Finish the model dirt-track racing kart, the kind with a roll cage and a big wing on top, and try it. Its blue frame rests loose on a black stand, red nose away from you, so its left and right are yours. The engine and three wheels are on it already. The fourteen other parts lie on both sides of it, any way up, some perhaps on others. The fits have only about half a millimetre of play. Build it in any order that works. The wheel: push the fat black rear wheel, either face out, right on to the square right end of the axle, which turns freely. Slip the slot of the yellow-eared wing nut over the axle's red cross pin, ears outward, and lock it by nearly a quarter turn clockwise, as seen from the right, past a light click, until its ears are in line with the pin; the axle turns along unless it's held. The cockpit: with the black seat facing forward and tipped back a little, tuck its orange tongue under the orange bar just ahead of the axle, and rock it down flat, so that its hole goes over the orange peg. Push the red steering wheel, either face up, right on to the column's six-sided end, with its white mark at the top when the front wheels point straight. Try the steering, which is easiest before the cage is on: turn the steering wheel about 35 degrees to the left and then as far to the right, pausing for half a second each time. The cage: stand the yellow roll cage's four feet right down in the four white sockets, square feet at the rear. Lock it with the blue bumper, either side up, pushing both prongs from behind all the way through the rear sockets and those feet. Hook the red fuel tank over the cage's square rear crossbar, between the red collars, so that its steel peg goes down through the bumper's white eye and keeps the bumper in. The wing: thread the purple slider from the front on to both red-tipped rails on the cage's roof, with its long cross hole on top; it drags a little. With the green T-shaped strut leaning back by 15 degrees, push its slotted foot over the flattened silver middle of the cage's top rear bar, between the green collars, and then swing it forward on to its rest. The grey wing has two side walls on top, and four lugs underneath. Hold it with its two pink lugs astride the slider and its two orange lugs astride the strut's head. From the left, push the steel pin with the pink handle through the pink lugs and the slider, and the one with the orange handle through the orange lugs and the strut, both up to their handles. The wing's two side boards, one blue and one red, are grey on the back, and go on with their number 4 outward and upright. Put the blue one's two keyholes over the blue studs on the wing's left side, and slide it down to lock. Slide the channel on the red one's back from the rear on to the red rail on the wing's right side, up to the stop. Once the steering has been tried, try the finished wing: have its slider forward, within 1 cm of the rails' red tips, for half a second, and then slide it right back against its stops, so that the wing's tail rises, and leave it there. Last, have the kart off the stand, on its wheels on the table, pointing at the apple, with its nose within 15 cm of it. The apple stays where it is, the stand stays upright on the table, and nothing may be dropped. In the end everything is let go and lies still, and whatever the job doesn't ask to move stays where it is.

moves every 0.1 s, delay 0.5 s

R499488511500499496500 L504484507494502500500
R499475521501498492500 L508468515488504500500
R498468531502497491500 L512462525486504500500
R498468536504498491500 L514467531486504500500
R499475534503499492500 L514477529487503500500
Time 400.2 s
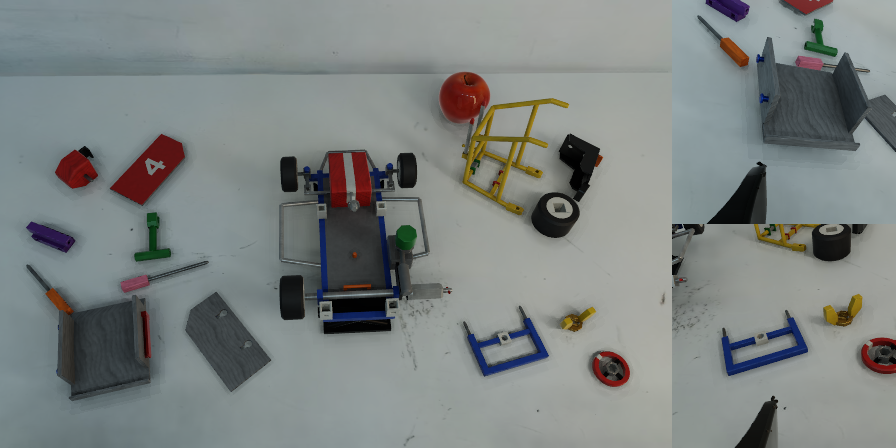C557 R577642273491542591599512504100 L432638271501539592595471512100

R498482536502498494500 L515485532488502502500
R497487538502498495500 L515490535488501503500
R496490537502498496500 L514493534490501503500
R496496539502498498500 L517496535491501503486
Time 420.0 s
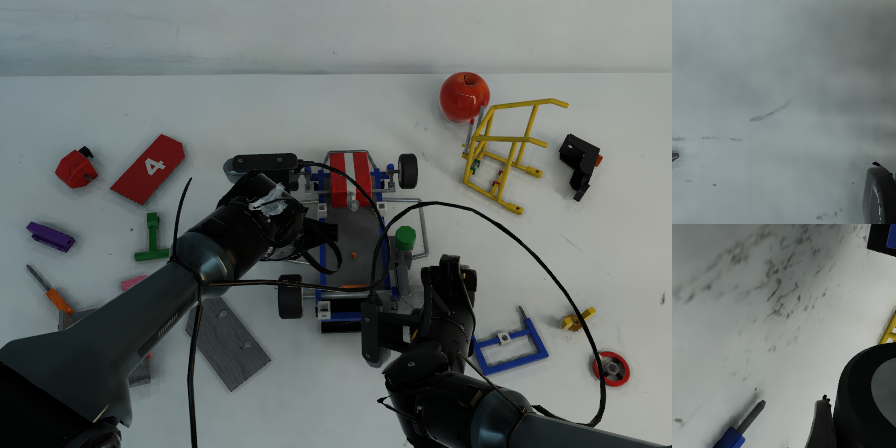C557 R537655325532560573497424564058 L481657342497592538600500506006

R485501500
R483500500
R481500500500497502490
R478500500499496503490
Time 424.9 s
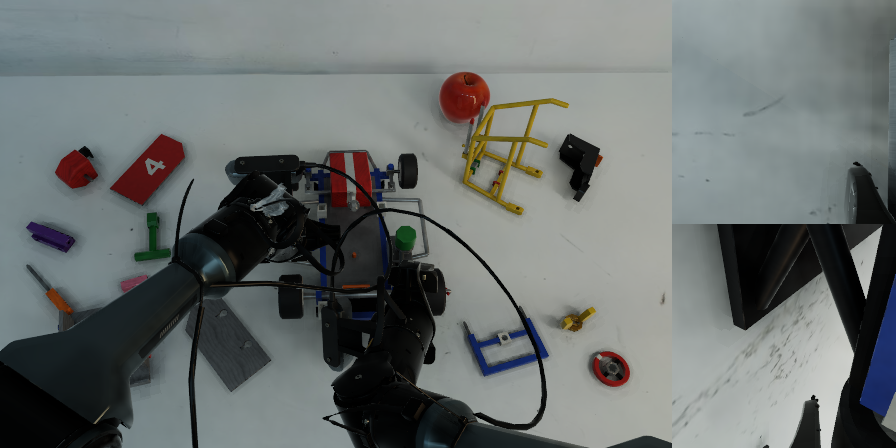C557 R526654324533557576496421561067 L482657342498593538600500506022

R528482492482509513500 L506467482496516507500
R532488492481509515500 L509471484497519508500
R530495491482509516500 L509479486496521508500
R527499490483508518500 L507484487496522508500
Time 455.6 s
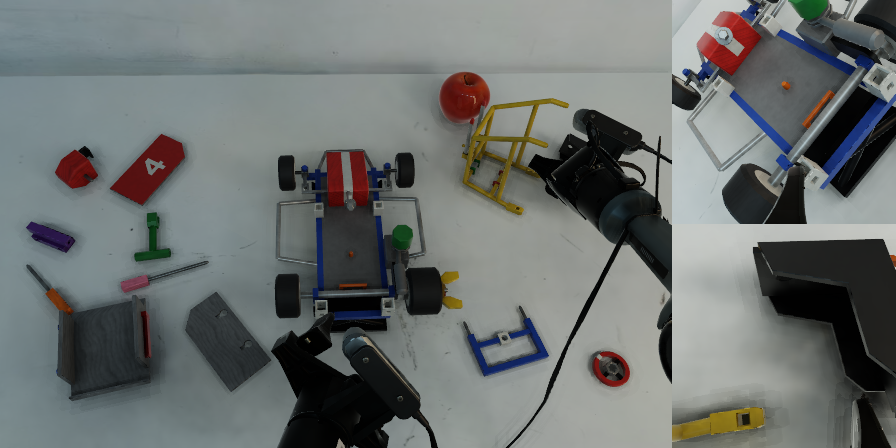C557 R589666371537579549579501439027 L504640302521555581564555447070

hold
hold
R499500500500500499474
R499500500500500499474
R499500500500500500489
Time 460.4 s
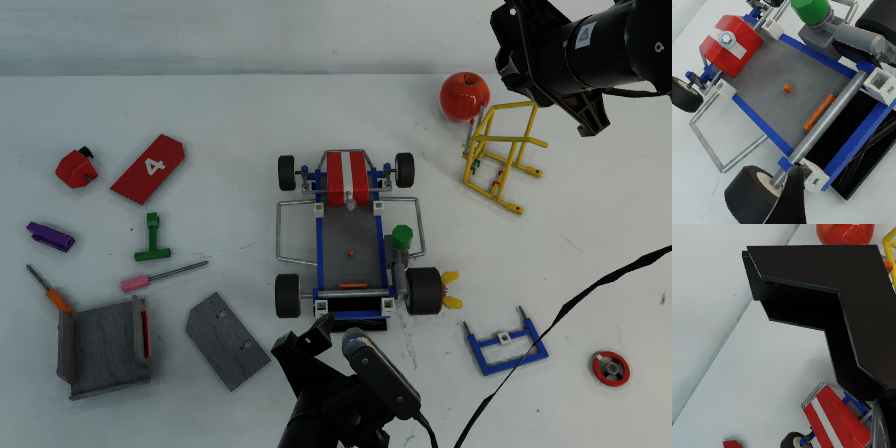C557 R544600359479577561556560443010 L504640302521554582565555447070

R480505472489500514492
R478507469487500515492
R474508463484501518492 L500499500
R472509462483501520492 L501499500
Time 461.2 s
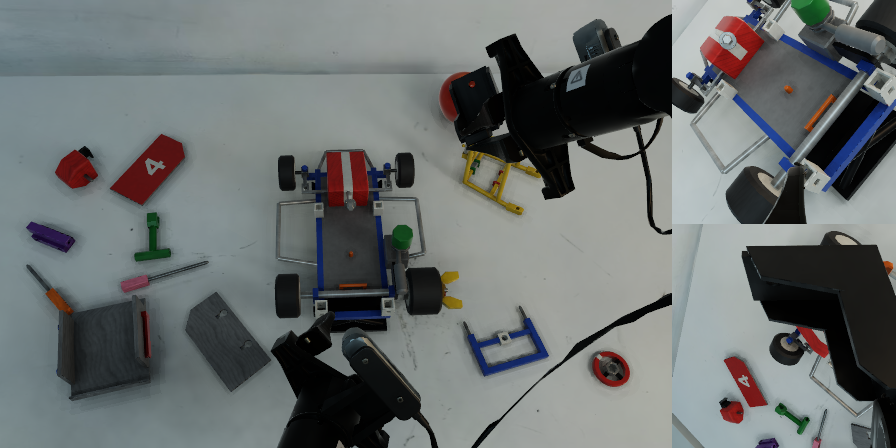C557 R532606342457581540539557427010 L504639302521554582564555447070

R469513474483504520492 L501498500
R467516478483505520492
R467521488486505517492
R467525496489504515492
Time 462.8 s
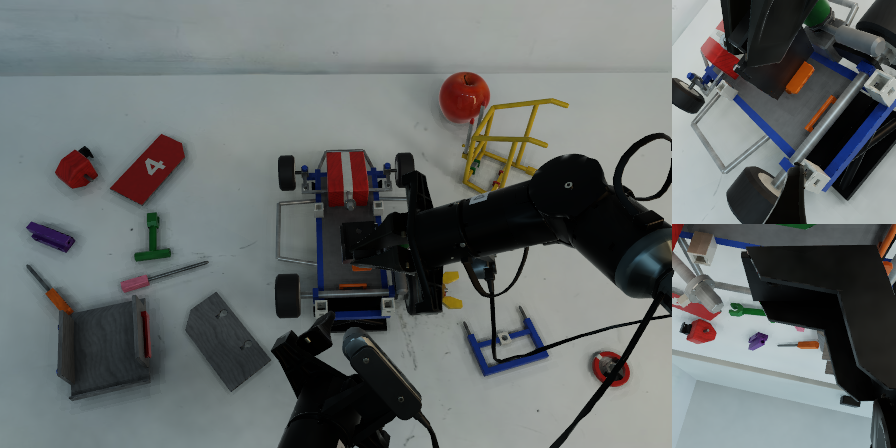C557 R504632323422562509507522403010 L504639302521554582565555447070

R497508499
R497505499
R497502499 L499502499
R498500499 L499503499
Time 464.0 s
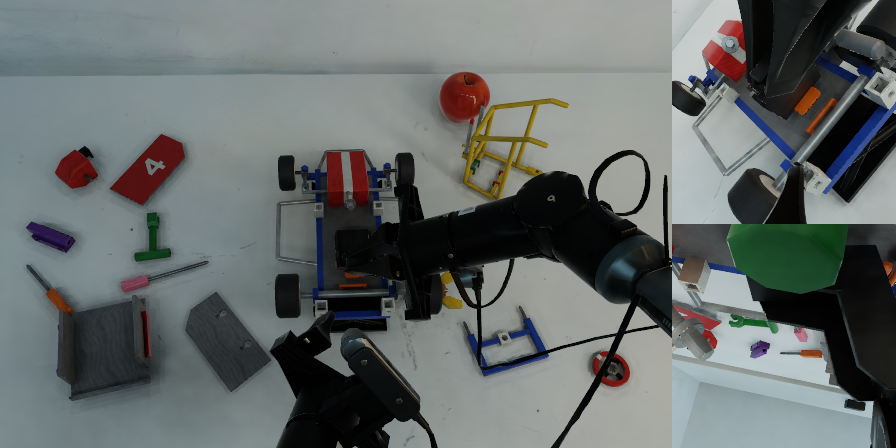C557 R503637323421560510505522403010 L504639302522553582565555447070

R500501499
R499501499499500500492
R500502499
R500503500
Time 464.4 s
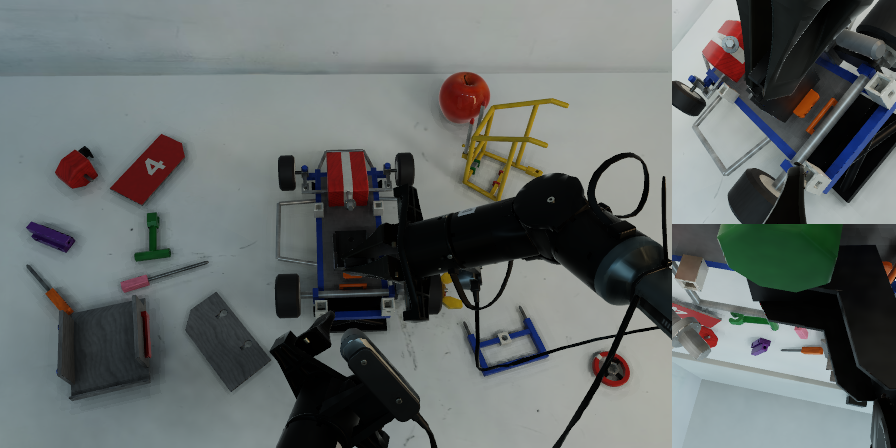C557 R502637323420560510504522402010 L504639302522553582565555447070

hold
hold
hold
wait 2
R500502500
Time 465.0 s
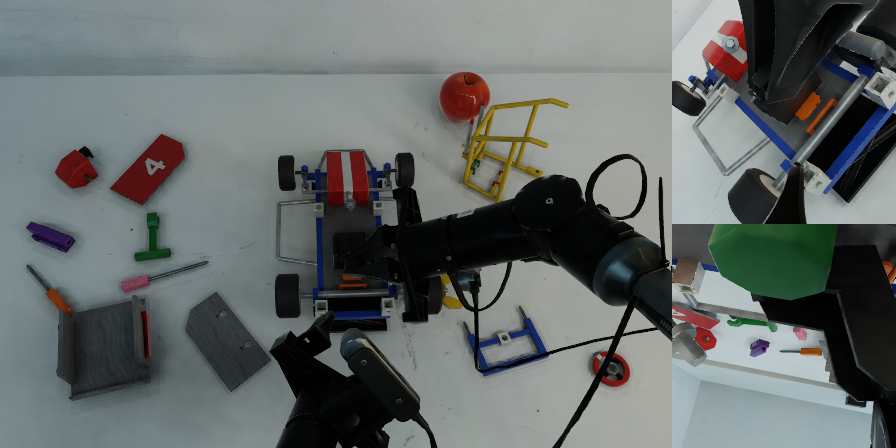C557 R502638323420560509504521402010 L504639302522553582565555447070

R500503500
R500504500
R500504500
R500505500
R500505500
R500503500
hold
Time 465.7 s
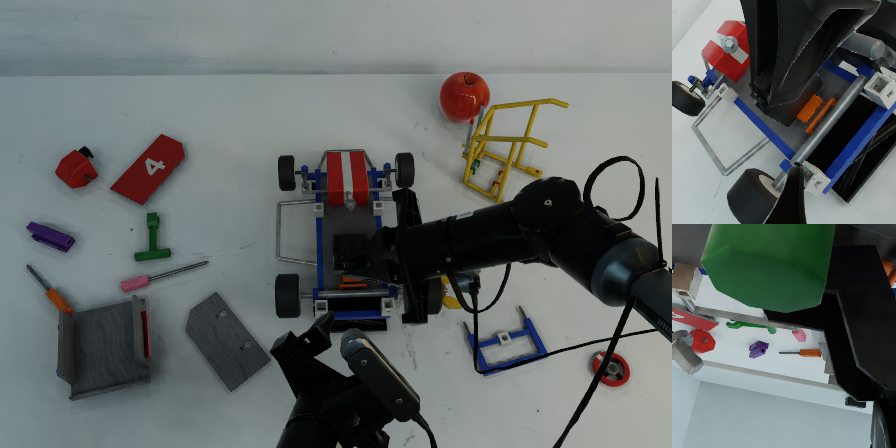C557 R502639323420560509504521402010 L504639301522553582565555447070

R500501498
R500501497
R501501495
R501501494
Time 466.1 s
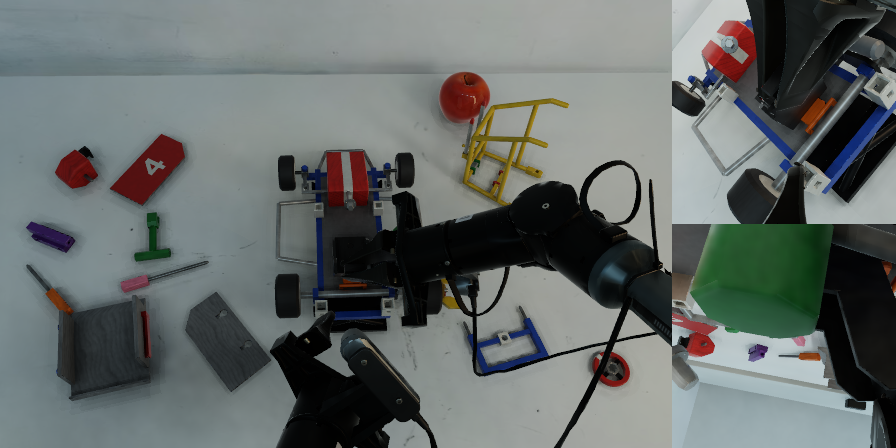C557 R502640323420560509504521402010 L504639301522553582565555447070

R501501493
R500501493
R500500495
R500500496
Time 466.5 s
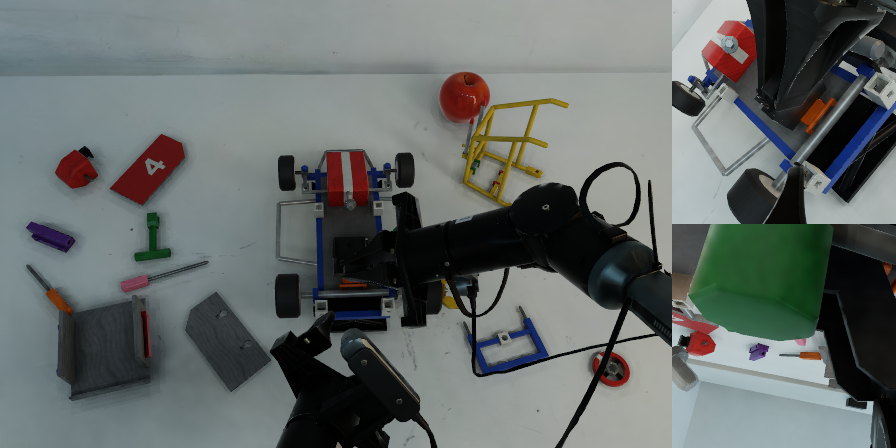C557 R502640323420559510504521402010 L504639301522553582565555447070

R500500496
R500500496
R500500496
R500500497
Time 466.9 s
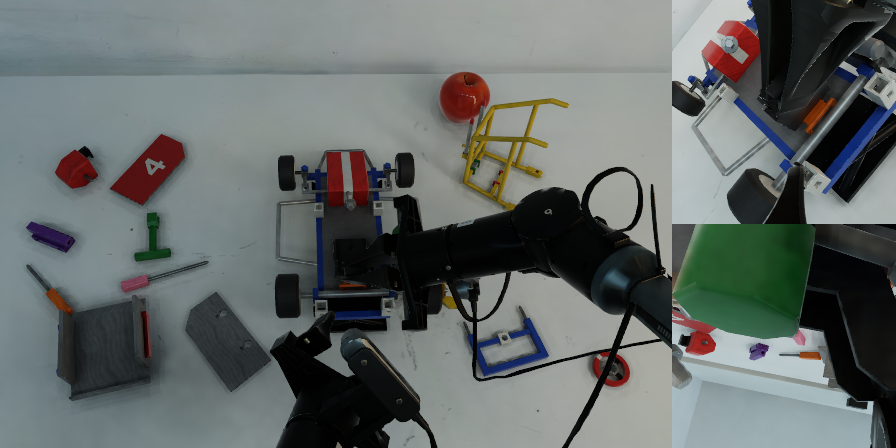C557 R502640322420559510503521402010 L504639301522553582565555447070

R500500498
R500500498
R500500498
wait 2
R500500499498500500492
R500500500497500500492
R500499500496500500492
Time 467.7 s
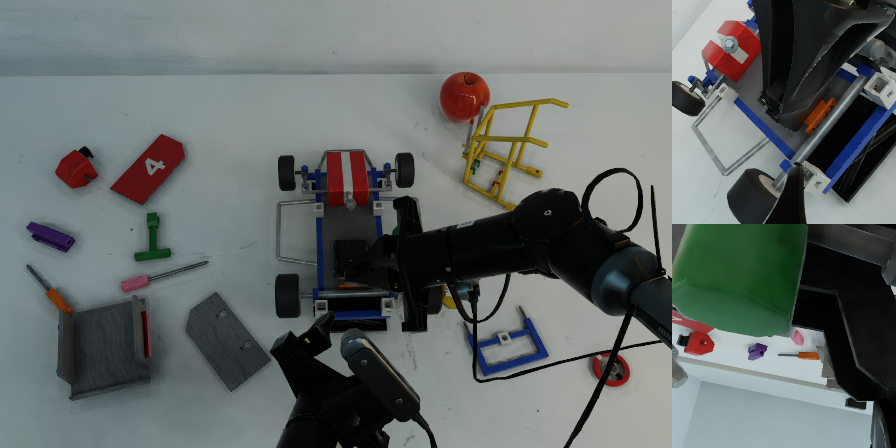C557 R502641321420559510504521402010 L504639301522553582565555447070

R500499501497499500492
R500500504498500500492
R500499504498500500492
R499499504
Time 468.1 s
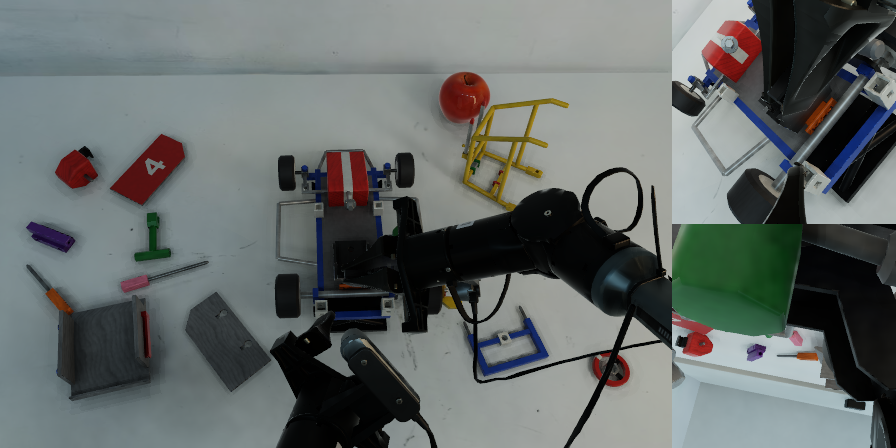C557 R502640321420560509504521402010 L504639301522553582565555447070

R499499504497500500492
R500499504
R500499504
R500499503498500501492
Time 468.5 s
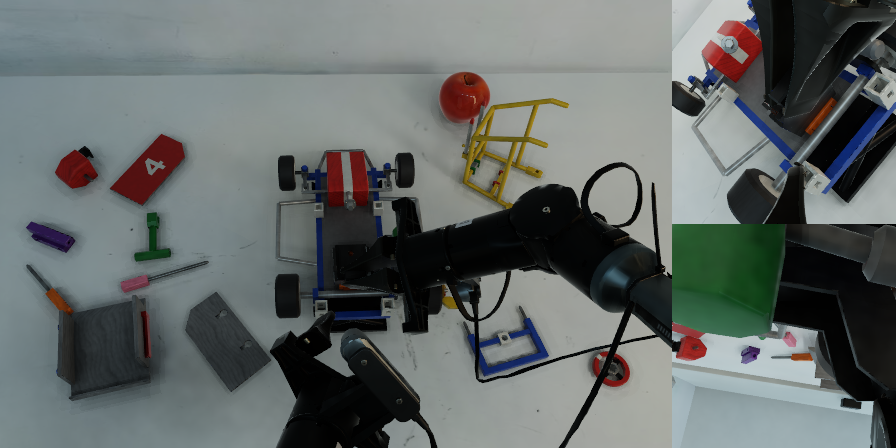C557 R502640320421561507505517402010 L504639301522553582565555447070

R499499503
R499499503497501500492
R499500504
R500500505497501500492
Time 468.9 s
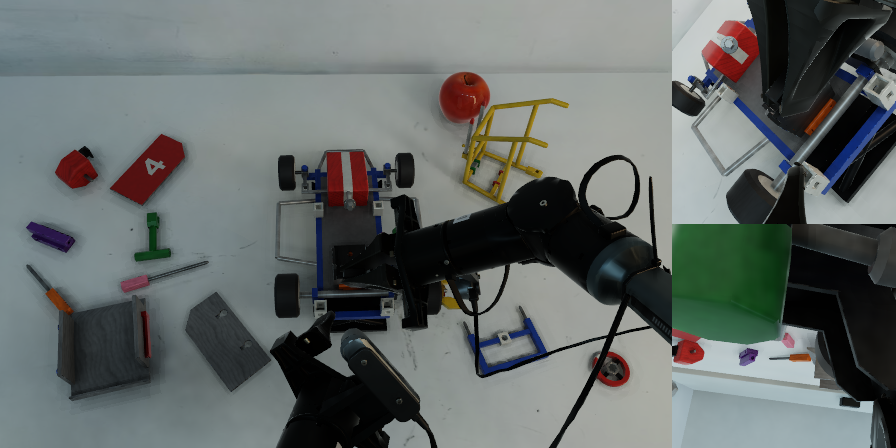C557 R502640321421561505505515401010 L504639301522553582565555447070

R500499505496501500492
R500499505494502500492
R499500505492502500491
R500500500500500500492
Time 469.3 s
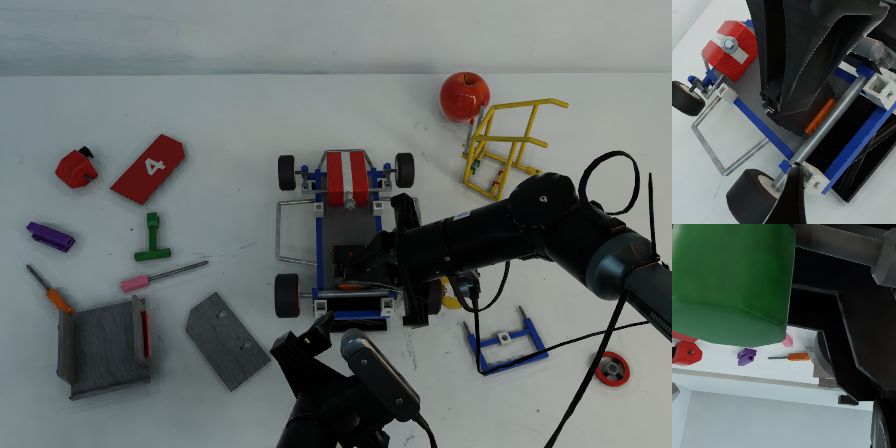C557 R502640321421561503506513401010 L504639301522553582565555447070

R500500500500500500492
hold
hold
hold
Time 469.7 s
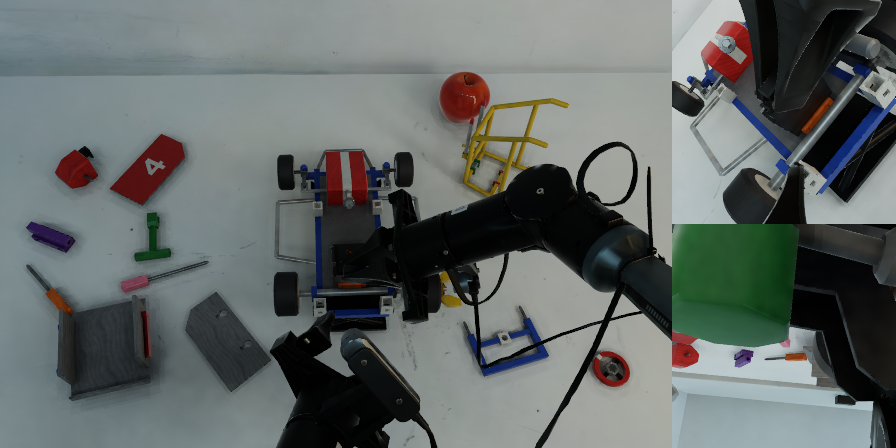C557 R502639322421561501507510401010 L504639301522553582565555447070

R501501501501502500492
R501502501504502501492
R501503500506503501492
R501502501507504502492
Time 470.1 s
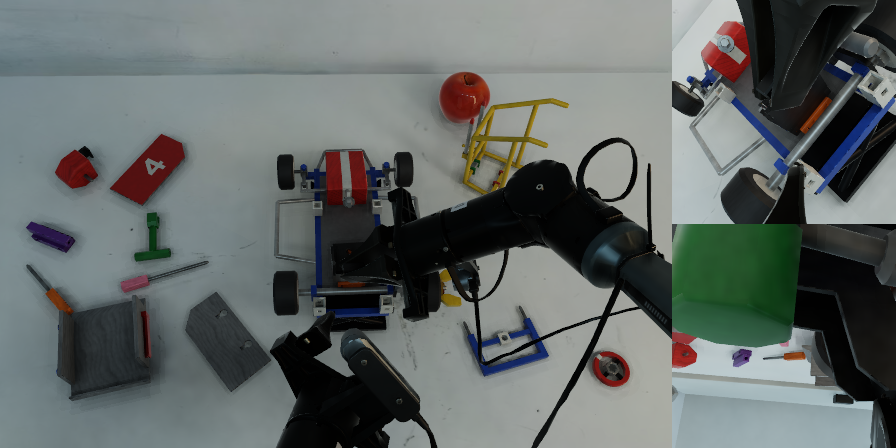C557 R502639322421562500508510401010 L504639301522553582565555447070

R501500501507504502492
R501501502508502501492
R501501503506502500492
R501501503505501499491
R501500503504501499491
R501500503503501500491
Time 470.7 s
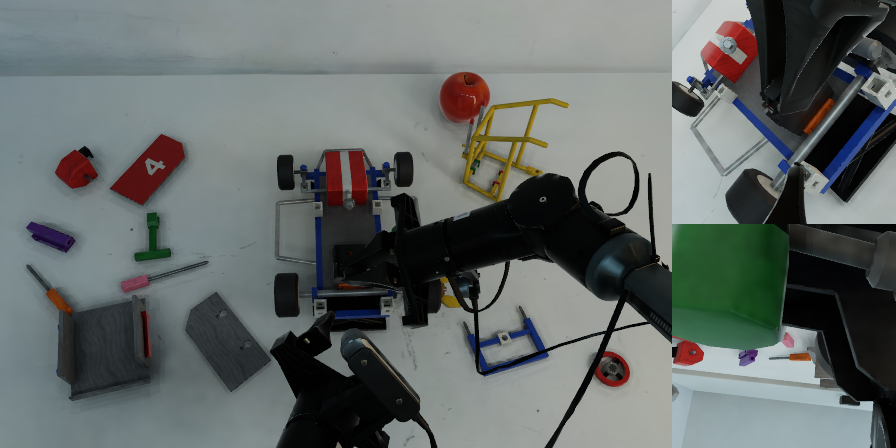C557 R502640321420560505505514401010 L504639301522553582565555447070

R501500503503501500491
R501500503503501500491
R501500503
R501500503
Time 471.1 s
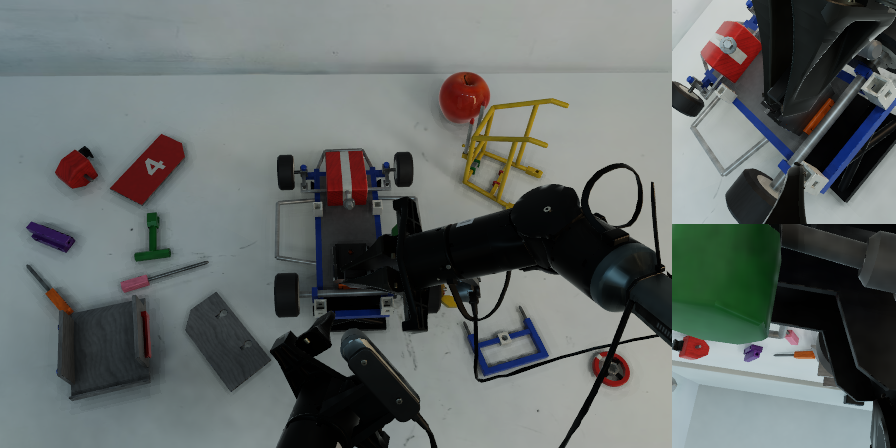C557 R502640321420560507504517402010 L504639301522553582565555447070

R501500503
R500500502
R500500504499500500491
R500500506498500500491
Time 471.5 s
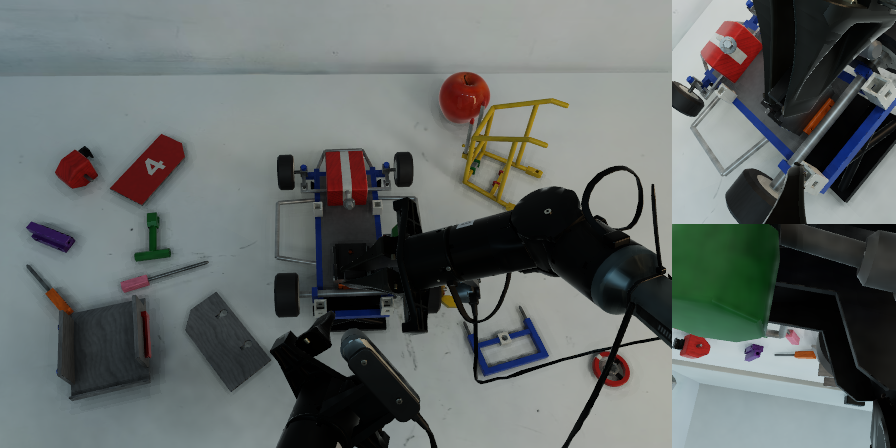C557 R502640321420559508504518402010 L504639301522553582565555447070

R500499506497500500491
R500499505497500500491
R501499505
R501500503496500500491
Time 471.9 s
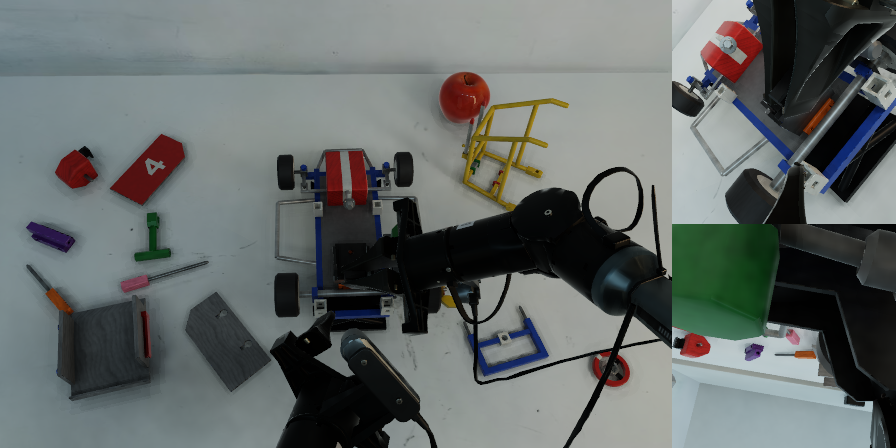C557 R502640321420559508504519402010 L504639301522553582565555447070

R501500501495499500491
R502499500495499500491
R502499498495499500491
R502500497495499500491
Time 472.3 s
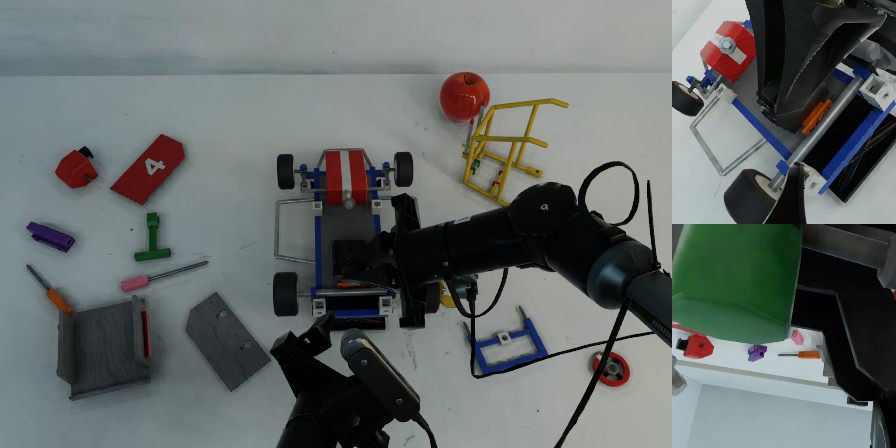C557 R502640322420559508503518402010 L504639301522553582565555447070

R502500497495498500491
R502500498494498500491
R502500498494498499491
R501500498494499499491
